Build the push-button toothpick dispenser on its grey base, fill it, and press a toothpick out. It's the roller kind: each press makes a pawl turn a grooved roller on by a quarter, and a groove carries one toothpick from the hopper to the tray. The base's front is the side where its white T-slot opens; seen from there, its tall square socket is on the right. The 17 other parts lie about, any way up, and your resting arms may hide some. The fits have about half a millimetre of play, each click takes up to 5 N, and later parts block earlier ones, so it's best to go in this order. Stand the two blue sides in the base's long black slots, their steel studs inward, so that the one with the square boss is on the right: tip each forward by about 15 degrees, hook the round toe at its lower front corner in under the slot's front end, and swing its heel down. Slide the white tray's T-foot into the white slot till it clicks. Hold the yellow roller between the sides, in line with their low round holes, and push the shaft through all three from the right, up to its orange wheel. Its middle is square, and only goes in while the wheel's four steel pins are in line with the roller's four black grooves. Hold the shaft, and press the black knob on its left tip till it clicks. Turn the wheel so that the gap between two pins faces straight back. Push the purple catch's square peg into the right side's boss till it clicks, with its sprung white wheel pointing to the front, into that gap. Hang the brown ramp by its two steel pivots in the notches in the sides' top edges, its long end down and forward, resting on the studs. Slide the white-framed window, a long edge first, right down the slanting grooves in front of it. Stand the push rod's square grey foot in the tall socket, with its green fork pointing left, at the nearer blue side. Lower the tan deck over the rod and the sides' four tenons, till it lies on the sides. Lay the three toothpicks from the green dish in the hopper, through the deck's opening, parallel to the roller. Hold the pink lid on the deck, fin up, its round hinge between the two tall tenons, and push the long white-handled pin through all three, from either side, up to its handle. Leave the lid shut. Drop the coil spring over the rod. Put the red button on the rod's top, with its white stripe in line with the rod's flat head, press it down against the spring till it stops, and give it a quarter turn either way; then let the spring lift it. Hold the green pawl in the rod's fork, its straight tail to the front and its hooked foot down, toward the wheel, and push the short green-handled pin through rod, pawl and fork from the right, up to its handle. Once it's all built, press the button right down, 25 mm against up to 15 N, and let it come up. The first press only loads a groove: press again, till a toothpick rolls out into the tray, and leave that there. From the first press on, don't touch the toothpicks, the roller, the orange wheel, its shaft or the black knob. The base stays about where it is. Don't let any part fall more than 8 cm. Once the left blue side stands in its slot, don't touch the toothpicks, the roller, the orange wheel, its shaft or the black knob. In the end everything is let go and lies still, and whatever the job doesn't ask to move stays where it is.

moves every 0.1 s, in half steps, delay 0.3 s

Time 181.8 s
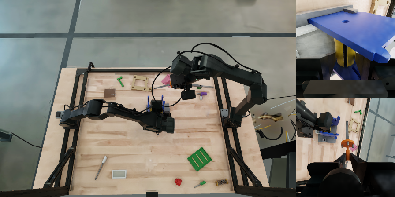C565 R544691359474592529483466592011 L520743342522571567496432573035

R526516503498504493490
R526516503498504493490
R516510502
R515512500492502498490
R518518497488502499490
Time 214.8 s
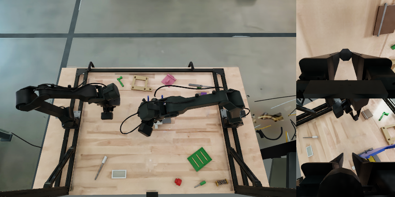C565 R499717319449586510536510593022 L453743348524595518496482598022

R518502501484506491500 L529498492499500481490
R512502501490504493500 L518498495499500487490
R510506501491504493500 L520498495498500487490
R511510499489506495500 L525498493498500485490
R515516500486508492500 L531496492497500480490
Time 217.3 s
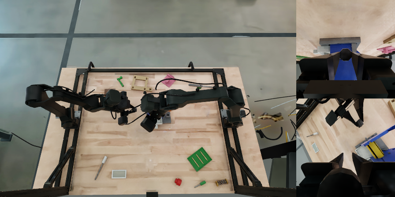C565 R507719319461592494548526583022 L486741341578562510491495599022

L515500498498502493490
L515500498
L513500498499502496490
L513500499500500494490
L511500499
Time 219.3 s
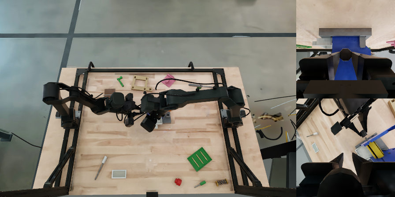C565 R507719319461592494548526583022 L497742339587549506493500600022

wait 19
R507498496510498509500
R515494492522494519500
R516502488526492526500
R514510487526492526500
R512518487523496527500
R513520485523496527500
R507514491514498516500
R507514491512498516500
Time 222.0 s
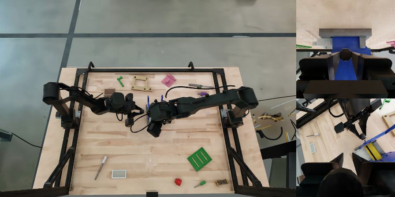C565 R510720316445583507539519590022 L497743339587549506493500600022

R507516490516498523500
R507516490513500518500
R507514491512500518500
R507516490512502522500
R507520490513502520500
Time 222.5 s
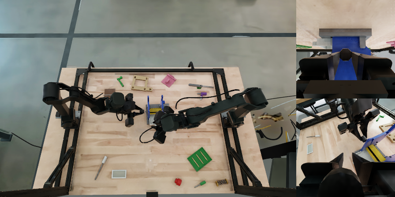C565 R512724313430570516534512593022 L497743339587549506493500600022

R507518490513502518500
R509522490511504520500
R510522488511502520500
R507522490509504521500
R507524491509506519500
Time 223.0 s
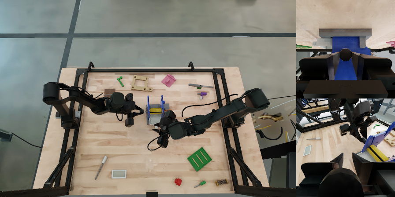C565 R513727312421557522533508594022 L497743339587549506493500600022

R507524490509506519500
R504516493504504514500
R505516495503504511500
R504516495503506511500
R504518493505506512500
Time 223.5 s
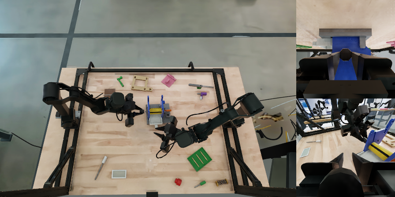C565 R515733308412538530534506594022 L497743339587549506493500600022

R504516495503506511500
R503514497504504509500
R503512497502504507500
R501512498502504507500
R499512498500504506500
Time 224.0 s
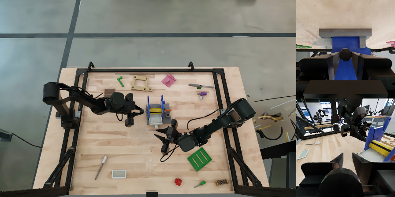C565 R515736307410527534537507592022 L497743339587549506493500600022

R499512498
R499508498501504504500
R498510499501504504500
R498510499501504504500
R498510499501504504500
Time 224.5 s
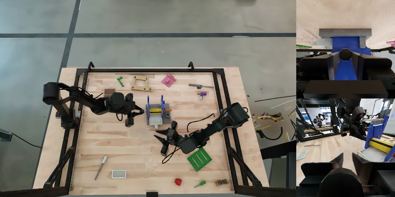C565 R515739307410522537540508591022 L497743339587549506493500600022

R498510499501504504500
R498510499501504504500
R498510499501504504500
R498512499501504504500
R499510498
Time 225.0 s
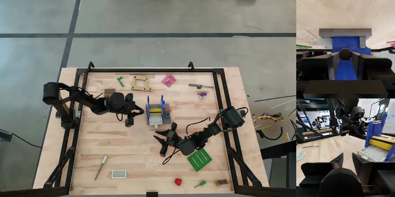C565 R515741306410519540542509590022 L497743339587549506493500600022

R500504500
R499500498
hold
hold
hold
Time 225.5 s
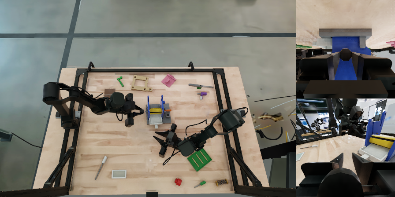C565 R514743306411516542544510589022 L497743339587549506493500600022

hold
L504502501501502498490
L506504502500504494490
L508502502500504492490
L504502499
L502500501
hold
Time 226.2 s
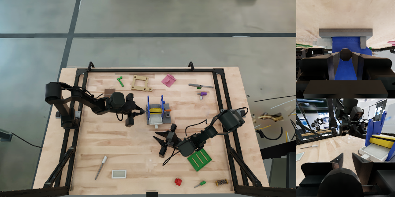C565 R514743306411516542544510589022 L498743339588547505494501600022

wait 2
R511494505502496501500
R519488505503492497500
R523484507504490495500
R523482507504488493500
R525482507504488495500
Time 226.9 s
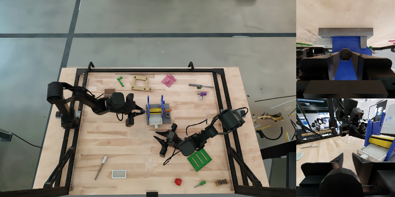C565 R515742307410516541543509590022 L498743339589546504495501600022

R521486506504490495500
R520490510504490493500
R519488514504490493500
R520488516505490491500
R520488516505488491500
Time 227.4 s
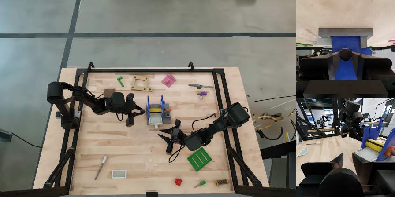C565 R521738308408519533535505594022 L498743339589546504495501600022

R520490518505488491500
R520490518504488493500
R519490520502490492500
R519492522505490491500
R519494520505490491500
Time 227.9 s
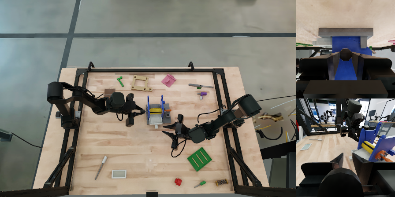C565 R526735312407525525525499597022 L498743339589546504495501600022

R519492520505490491500
R515494515502492492500
R514496516502492492505
R517496521502492492505
R518498524502492492500
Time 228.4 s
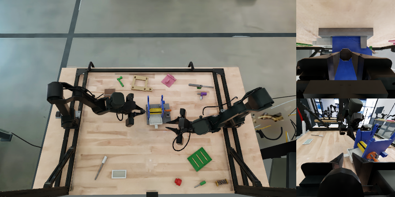C565 R530733317407531518518495598022 L498743339589545504495501600022

R518498524502492492500
R518498524502492492500
R518498524502492492500
R515500519502494492500
R513500520500494494500
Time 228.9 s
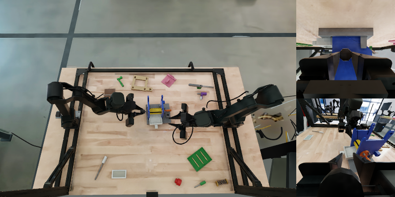C565 R535732323408538512510493599026 L498743339589545504495501600022

R515502521499494496500
R516504525499494496500
R516506525500494494500
R514504525498496493500
R514504523497496495500
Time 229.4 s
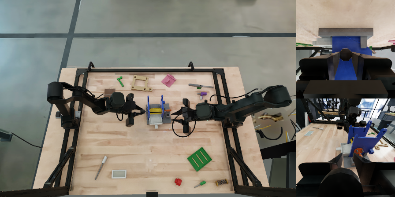C565 R538732328410543507505493600026 L498743339589546504495501600022

R513502520499496496500
R512504518499494496500
R506506516499494498500
R500508515
R499508512498498499500
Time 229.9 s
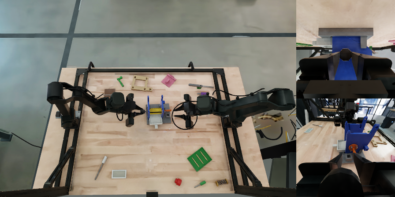C565 R542733334412548503501495600026 L498743339589546504495501600022

R499510510
R499508510498496499500
R499508510
R500506508
R498504508498498499500
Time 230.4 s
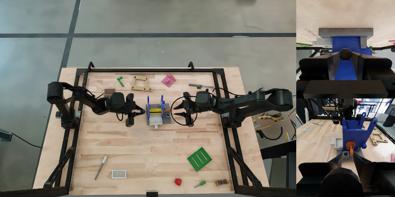C565 R542735337413549500499497600026 L498743339589546504495501600022

R498506508
R498504508
R500506506
R500506506498498499500
R500506506
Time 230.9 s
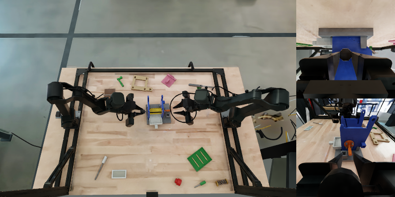C565 R542737340413549498496498600026 L498743339589546504495501600022

R500506508498498499500
R500506508
R498504508498498499500
R498504506
hold
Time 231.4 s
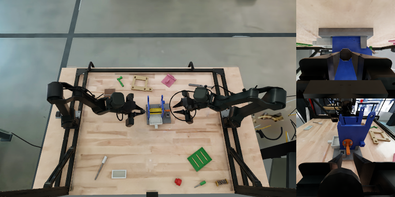C565 R542738341413549496495499600026 L498743339589546504495501600022

hold
hold
hold
hold
R496504499
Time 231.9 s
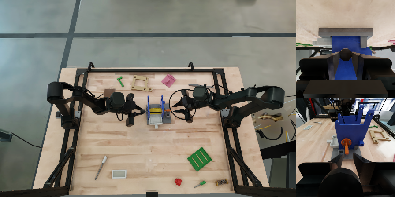C565 R542739342413549495495500600026 L498743339589546504495501600022

R490504497
R488504499500498500500
R489504501
R490502499
R494502498
R494502500
R492504500
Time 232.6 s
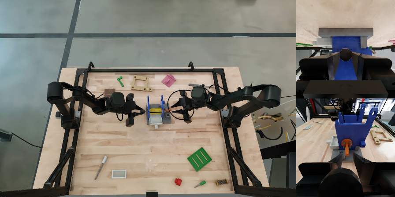C565 R540740342413549494494500600026 L498743339589546504495501600021

R490504499
R492504500
R491504502
R490504499
R494502500
